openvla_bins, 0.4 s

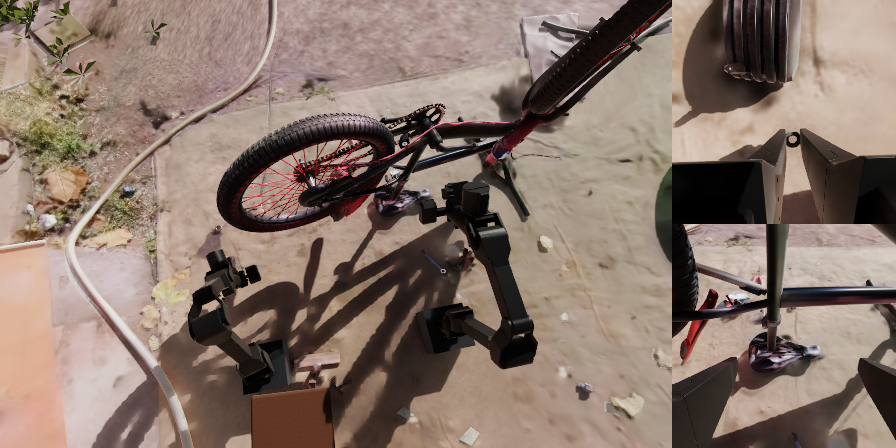R 308 -77 935, -14 -47 87, 98 -18 6, 86. L -365 219 1206, -7 19 98, 92 -36 13, 8. Camera 1237, 0 -35 -94

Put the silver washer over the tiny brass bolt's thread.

128 128 128 128 128 128 254 97 166 114 127 128 129 13
